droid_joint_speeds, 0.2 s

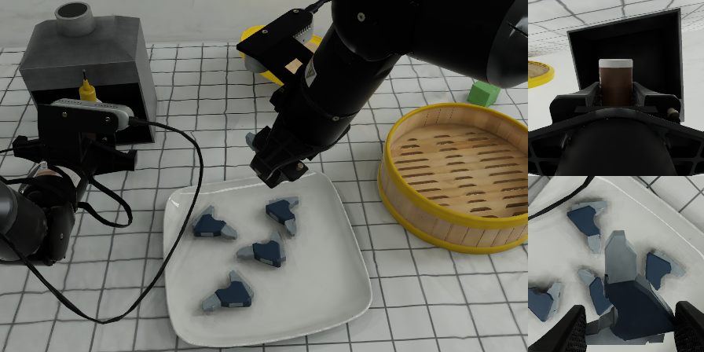R joints 40 115 -104 4 61 -8, 359 41 154, 23 30 -92, 76 -65 -2, 46. L joints -2 118 -47 2 -56 7, 504 288 87, 98 -4 -21, 7 99 15, 35. Camera -4 67 527, 68 -1 -74, -3 -100 -1

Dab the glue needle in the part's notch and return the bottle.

[0.02, -0.09, 0.17, -0.05, 0.08, -0.81, 0.70, -0.02, 0.21, -0.04, -0.12, -0.10, -0.19, 0.82]
